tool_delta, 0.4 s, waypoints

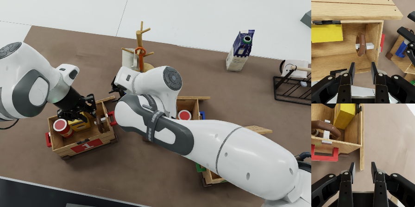R -170 743 408, -63 74 24, -30 -51 81, 34. L -243 711 306, 30 95 -8, 90 -25 35, 35. Camera 880, -1 89 45, 100 1 0

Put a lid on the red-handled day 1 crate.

R500498524500500500501 L500499501500500500499
